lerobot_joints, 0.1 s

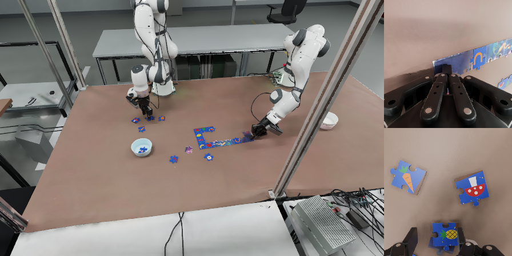R joints -17 1 -4 -165 3 165 30, 325 -651 45, -1 0 -100, -81 -58 1, 56. L joints -20 56 -22 -87 -29 157 -6, 587 7 16, 1 -57 -82, 1 -82 57, 0. Camera 1492 -486 987, -73 9 -68, 12 99 0
{"right_j1.pos": -16.7, "right_j2.pos": 1.3, "right_j3.pos": -4.4, "right_j4.pos": -164.8, "right_j5.pos": 3.3, "right_j6.pos": 165.2, "right_j7.pos": 30.5, "right_grip.pos": 64, "left_j1.pos": -20.2, "left_j2.pos": 55.9, "left_j3.pos": -21.9, "left_j4.pos": -87.0, "left_j5.pos": -29.0, "left_j6.pos": 156.9, "left_j7.pos": -5.7, "left_grip.pos": 0}

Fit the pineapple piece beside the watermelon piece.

{"right_j1.pos": -16.5, "right_j2.pos": 1.5, "right_j3.pos": -3.8, "right_j4.pos": -167.5, "right_j5.pos": 4.4, "right_j6.pos": 168.8, "right_j7.pos": 29.6, "right_grip.pos": 64, "left_j1.pos": -20.5, "left_j2.pos": 56.6, "left_j3.pos": -21.8, "left_j4.pos": -86.4, "left_j5.pos": -28.9, "left_j6.pos": 156.9, "left_j7.pos": -5.9, "left_grip.pos": 0}
